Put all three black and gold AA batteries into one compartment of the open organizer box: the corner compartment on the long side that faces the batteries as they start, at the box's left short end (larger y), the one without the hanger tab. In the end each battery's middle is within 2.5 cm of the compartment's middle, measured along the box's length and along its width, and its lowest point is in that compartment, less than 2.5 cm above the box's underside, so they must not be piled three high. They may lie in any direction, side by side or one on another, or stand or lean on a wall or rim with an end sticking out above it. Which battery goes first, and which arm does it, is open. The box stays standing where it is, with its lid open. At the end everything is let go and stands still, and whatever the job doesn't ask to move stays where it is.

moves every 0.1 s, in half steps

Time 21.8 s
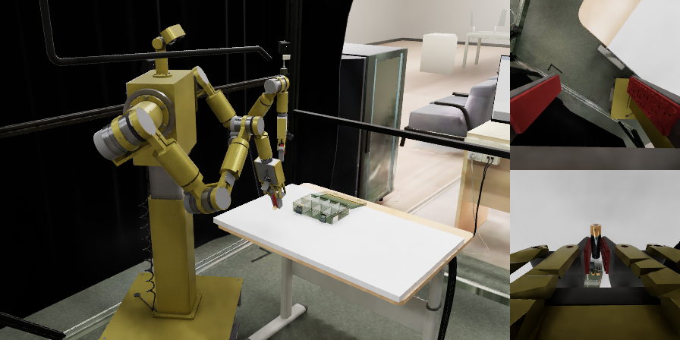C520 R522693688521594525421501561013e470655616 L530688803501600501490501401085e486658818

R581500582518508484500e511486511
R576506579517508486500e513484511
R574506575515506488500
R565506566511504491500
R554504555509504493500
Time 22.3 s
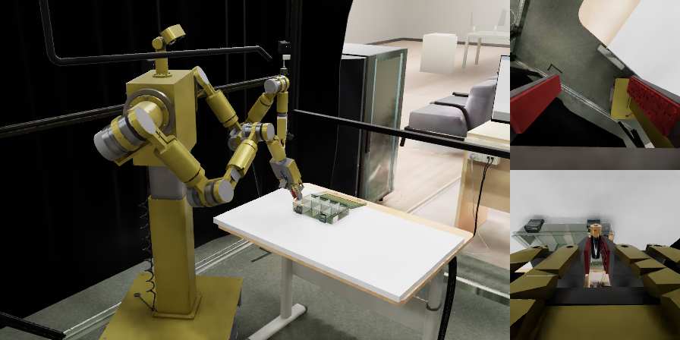C520 R544694711535585539425501567013e472651622 L530688803501600501490501401085e486658818

R540504540506502497500
R529502531e519470512
R516498516e516478500
R504500502
hold
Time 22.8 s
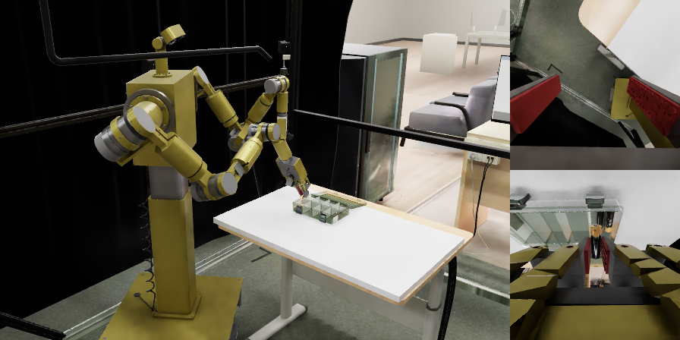C520 R550694717536584540425501567013e475647625 L530688803501600501490501401085e486658818

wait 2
R499510506
R497518510502502498500
R495522511
R493524511
R495524509
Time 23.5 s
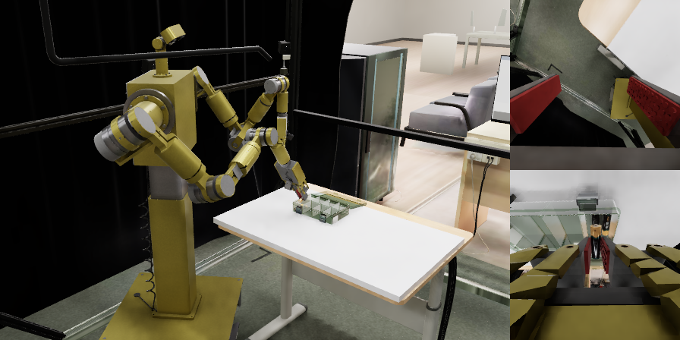C520 R549698719537583540426501567013e473649625 L530688803501600501490501401085e486658818

R496526504
R496524504
R496522502
R498514500500500500514
R500506500
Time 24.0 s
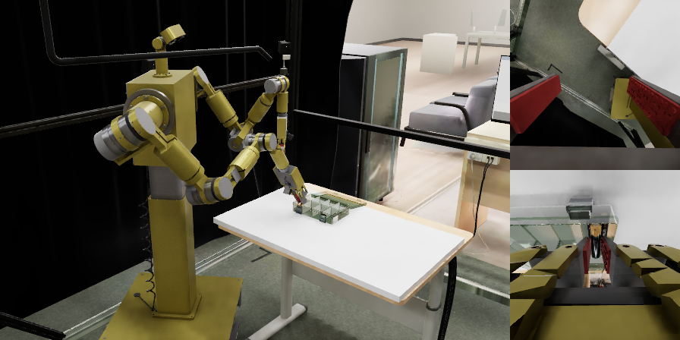C520 R548703721537583541426501567015e472651626 L530688803501600501490501401085e486658818

hold
R500502500500500500493
R500500500500500500492
R500500500500500500493
hold
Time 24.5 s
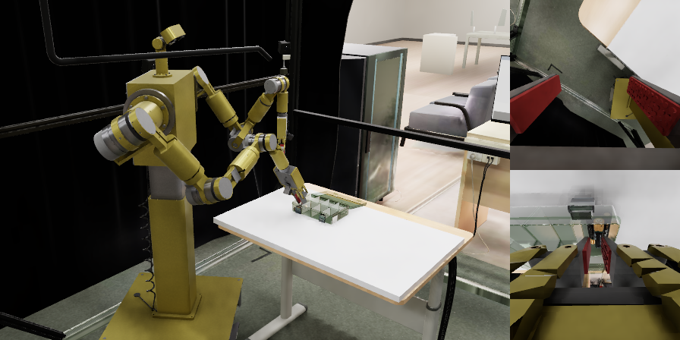C520 R548704721537583541426501567015e472650626 L530688803501600501490501401085e486658818

hold
R504480496
R505460493
R503446492500500500540
R501442488500500500540
R499452490500500500537
